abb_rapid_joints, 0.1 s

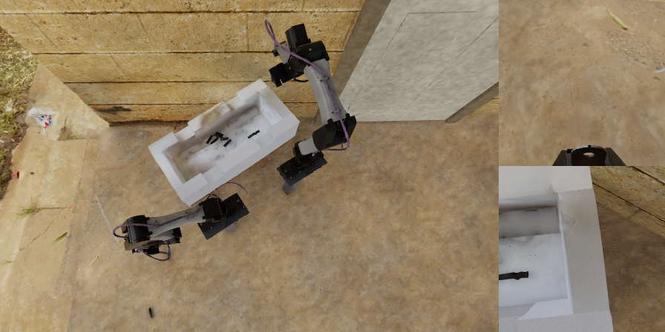R joints -13 74 89 -79 -5 -10, 270 -261 749, 45 -3 -89, -4 -100 1, 87. L joints 76 168 50 83 -3 5, 93 619 268, 15 81 -56, 96 -25 -10, 11. Camera -211 201 1585, 27 -17 -95, -54 -84 0
T_ROB_R: MoveAbsJ [-13.4,73.9,88.7,-78.7,-4.5,-10.1], vmax, fine, tool0;
T_ROB_R: g_MoveTo 87.1;
T_ROB_L: MoveAbsJ [76.1,167.5,50.2,83.1,-2.8,5.4], vmax, fine, tool0;
T_ROB_L: g_MoveTo 10.9;

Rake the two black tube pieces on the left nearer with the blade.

T_ROB_R: g_MoveTo 87.5;
T_ROB_L: MoveAbsJ [78.8,151.7,44.4,68.0,-1.6,3.9], vmax, fine, tool0;
T_ROB_L: g_MoveTo 0.0;
